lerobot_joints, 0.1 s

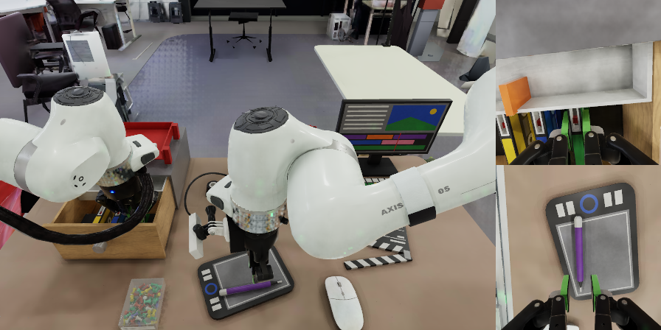R joints -36 36 93 -129 -42 119 -16, 314 -7 72, 0 0 -100, 98 18 0, 29. L joints -14 -10 -3 -145 7 145 -22, 465 275 68, 17 3 -99, -1 -100 -3, 16. Camera -9 15 598, 78 -1 -62, -1 -100 0
{"right_j1.pos": -35.7, "right_j2.pos": 36.0, "right_j3.pos": 93.2, "right_j4.pos": -129.0, "right_j5.pos": -41.7, "right_j6.pos": 118.8, "right_j7.pos": -16.3, "right_grip.pos": 34, "left_j1.pos": -13.9, "left_j2.pos": -10.1, "left_j3.pos": -3.4, "left_j4.pos": -145.5, "left_j5.pos": 7.3, "left_j6.pos": 144.7, "left_j7.pos": -21.9, "left_grip.pos": 18}

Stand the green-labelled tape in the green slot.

{"right_j1.pos": -35.7, "right_j2.pos": 36.0, "right_j3.pos": 93.2, "right_j4.pos": -129.0, "right_j5.pos": -41.7, "right_j6.pos": 118.8, "right_j7.pos": -16.3, "right_grip.pos": 35, "left_j1.pos": -13.9, "left_j2.pos": -10.1, "left_j3.pos": -3.5, "left_j4.pos": -145.4, "left_j5.pos": 7.3, "left_j6.pos": 144.7, "left_j7.pos": -22.0, "left_grip.pos": 1}
